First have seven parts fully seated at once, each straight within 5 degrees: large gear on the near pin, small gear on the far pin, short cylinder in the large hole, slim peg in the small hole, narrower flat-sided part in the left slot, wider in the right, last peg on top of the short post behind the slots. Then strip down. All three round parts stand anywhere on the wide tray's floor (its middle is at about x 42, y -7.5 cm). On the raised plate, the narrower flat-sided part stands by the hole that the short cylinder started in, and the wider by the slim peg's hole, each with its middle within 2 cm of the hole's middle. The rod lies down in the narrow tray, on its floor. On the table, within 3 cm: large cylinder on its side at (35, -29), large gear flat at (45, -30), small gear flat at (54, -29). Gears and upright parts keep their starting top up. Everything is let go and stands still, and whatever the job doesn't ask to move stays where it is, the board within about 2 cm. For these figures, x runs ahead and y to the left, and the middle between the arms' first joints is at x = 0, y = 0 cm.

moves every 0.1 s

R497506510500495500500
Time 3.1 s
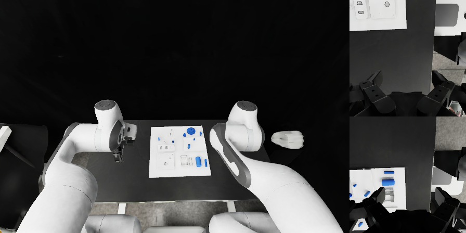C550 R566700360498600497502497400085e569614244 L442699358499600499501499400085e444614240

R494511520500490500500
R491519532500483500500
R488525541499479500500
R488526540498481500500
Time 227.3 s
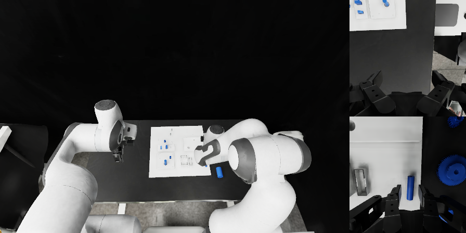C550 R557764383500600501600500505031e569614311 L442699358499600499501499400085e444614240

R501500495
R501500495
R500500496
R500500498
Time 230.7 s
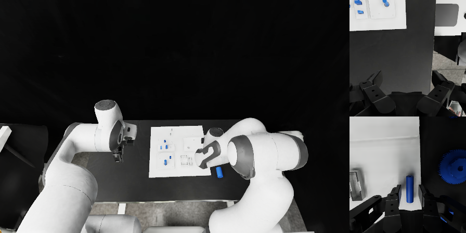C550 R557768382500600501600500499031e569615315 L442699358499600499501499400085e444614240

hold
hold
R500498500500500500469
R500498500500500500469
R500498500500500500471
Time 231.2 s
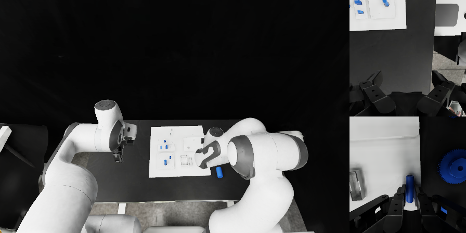C550 R557768382501600500600499499014e569615315 L442699358499600499501499400085e444614240

R500498500500500500486
R500499500500500500487
R500499500500500500487
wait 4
R500495500
R500491500
R499483499
R499476499
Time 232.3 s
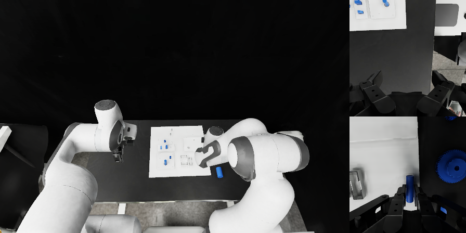C550 R557766382501600500600499498013e569614312 L442699358499600499501499400085e444614240

R485474501498499501490
R473475502495497501490
R460483504493496501490
R454492506491496502490
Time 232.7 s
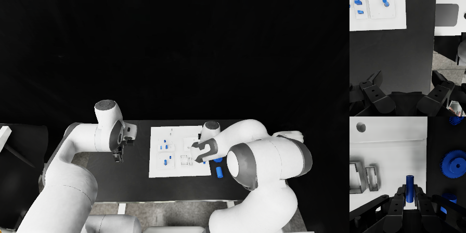C550 R551758383503600495600497501013e566612307 L442699358499600499501499400085e444614240

R454499506492498502490
R461504506493499502490
R466511506493500503490
R471516506494501503490
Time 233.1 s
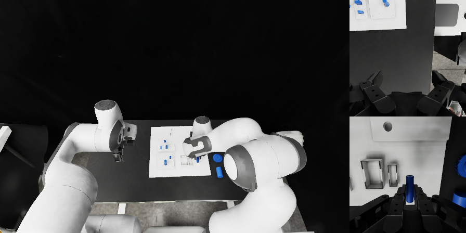C550 R542756383504599490600497505013e564612308 L442699358499600499501499400085e444614240

R475518506494501503490
R477518505495501503490
R479517505495501503490
R481515504496501503490
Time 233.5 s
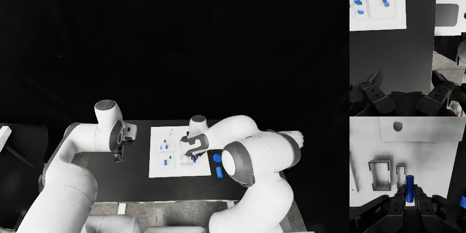C550 R537758383503599486600497506013e564614312 L442699358499600499501499400085e444614240

R484516504497502502490
R486517503497502502490
R487519503497502502490
R490517503498501502490
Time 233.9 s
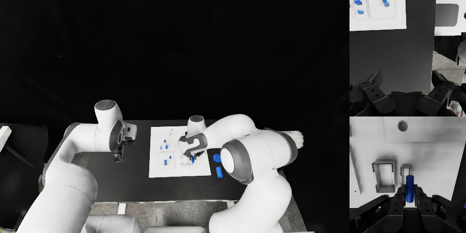C550 R535759384503599485600498505013e563615314 L442699358499600499501499400085e444614240

R491515503
R493513503
R493511503
R493510503
R493510503
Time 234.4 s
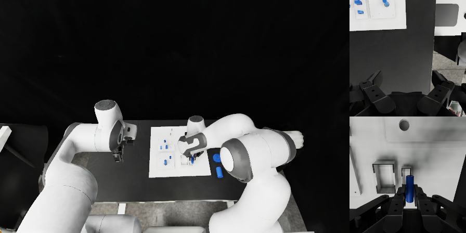C550 R534760383503599484600498505013e563616315 L442699358499600499501499400085e444614240

R494510503
R495508503
R497506503
R499502502
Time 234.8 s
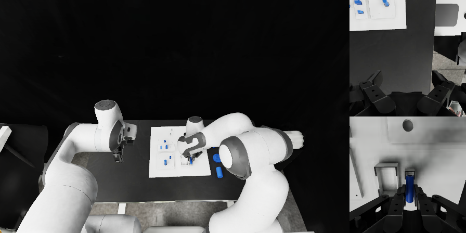C550 R532763384502599483600499505013e563617318 L442699358499600499501499400085e444614240

hold
R501498500
R502497500
R502497500
R502497499
R501497499
R501497499
R501497499
R501497499
R501498499
R501498498
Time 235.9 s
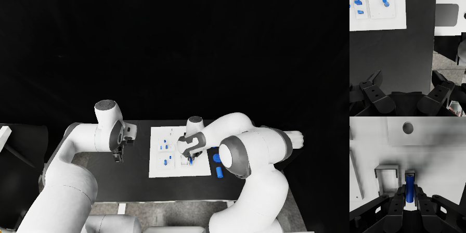C550 R532763385501599484600500504013e563618319 L442699358499600499501499400085e444614240

R501498498
R501499498
R501500497
R500500497
R500501497
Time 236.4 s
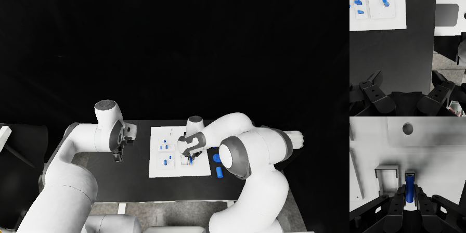C550 R532763385501599484600499504013e563617318 L442699358499600499501499400085e444614240

R500500497
R501500498
hold
hold
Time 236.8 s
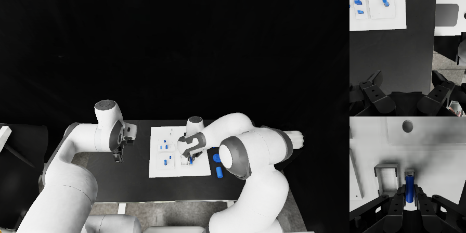C550 R533763384502599483600499505013e563617318 L442699358499600499501499400085e444614240

R500502500
R499505499
R499507500
R499508500
R499508502
R499508503
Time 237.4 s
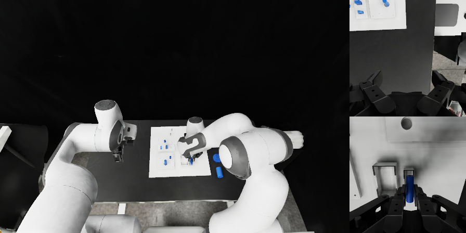C550 R533763383502599483600499505013e563617318 L442699358499600499501499400085e444614240

R498508504
R498508504
R498508504
R498508504
R497508504
R498507503
R498507503
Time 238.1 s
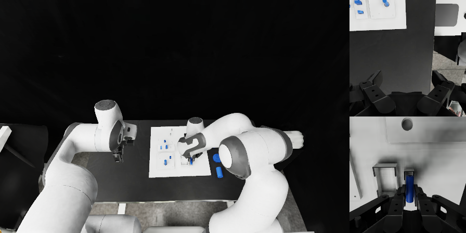C550 R533764384501599484600499504013e563618319 L442699358499600499501499400085e444614240

R499505502
R500503503
R500501503
R500499504
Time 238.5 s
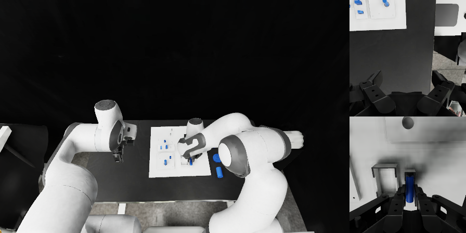C550 R532766383501599483600500504013e563618320 L442699358499600499501499400085e444614240

R500498504
R500499503
hold
hold
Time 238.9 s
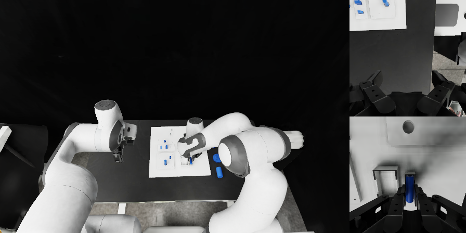C550 R532765385501599484600500505013e563618320 L442699358499600499501499400085e444614240

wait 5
R501499501
R501499503
R501499504
R500500504
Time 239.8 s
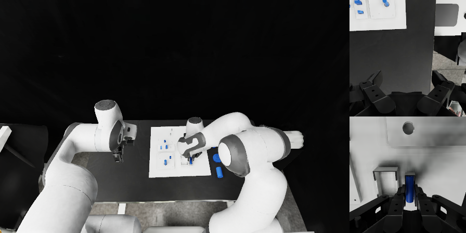C550 R532765385501599484600499505013e563619320 L442699358499600499501499400085e444614240

R500500503
R500500504
R500500503
R500500503
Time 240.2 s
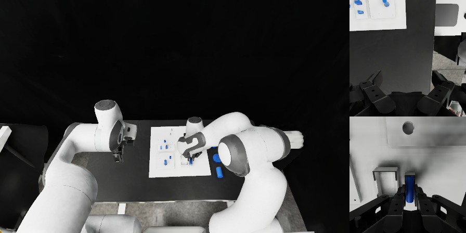C550 R532765385502599483600499505013e563619321 L442699358499600499501499400085e444614240

R500500503502501500490
R500500502504501500490
R500501502506500500490
R501501501508500501490
R501501501510500501490
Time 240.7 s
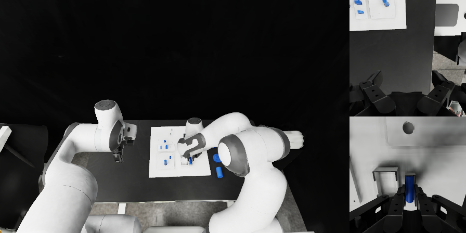C550 R532766385502599485600499504013e563619320 L442699358499600499501499400085e444614240

R501499501511500501490
R501499500512500501490
R501499500512500501490
R501500500511500501490
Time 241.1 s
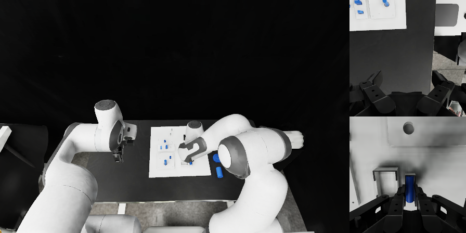C550 R532766385502600492600498505013e563618319 L442699358499600499501499400085e444614240

R501500500510500501490
R501500500508501502490
R501500500506501502490
R501499500505501502490
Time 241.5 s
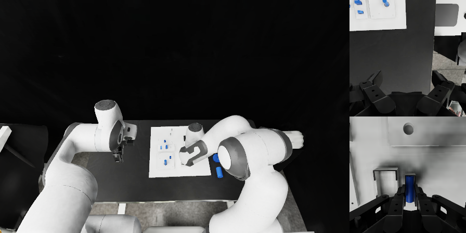C550 R532766384502600497600498504013e562617318 L442699358499600499501499400085e444614240

R501499500504500501490
R501499500504500501490
R501499500503500501490
R501499500503500502514
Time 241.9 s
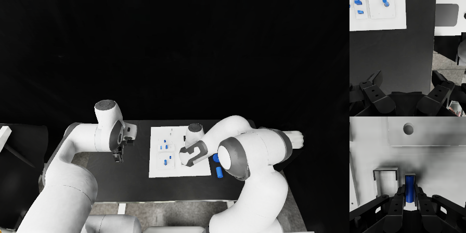C550 R532766384502600497600498504013e562617317 L442699358499600499501499400085e444614240

R501499500503500502510
R501499500503500502510
R501500499503500501500
R502500496
